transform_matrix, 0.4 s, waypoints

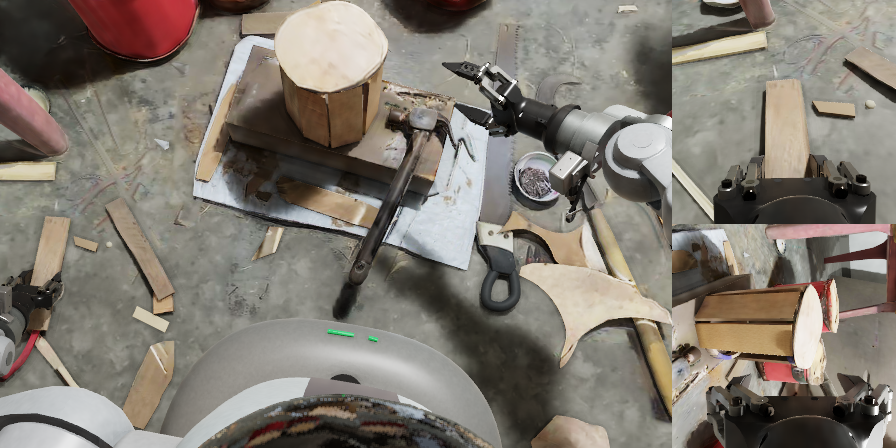R 575 -54 378, 38 82 -42, 18 38 91, 95. L 195 619 17, 55 19 -82, 14 -98 -13, 47. Camera 118 19 1265, 23 5 -97, 22 -98 0
right matrix: -0.908 0.177 0.380 0.575 0.419 0.380 0.824 -0.054 0.002 0.908 -0.419 0.378; gripper: 0.095
left matrix: 0.827 0.138 0.545 0.195 0.042 -0.982 0.185 0.619 0.561 -0.130 -0.818 0.017; gripper: 0.047

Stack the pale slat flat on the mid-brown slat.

right matrix: -0.908 0.177 0.379 0.575 0.419 0.380 0.825 -0.054 0.002 0.908 -0.420 0.378; gripper: 0.096
left matrix: 0.827 0.138 0.545 0.196 0.042 -0.982 0.185 0.618 0.560 -0.130 -0.818 0.051; gripper: 0.002
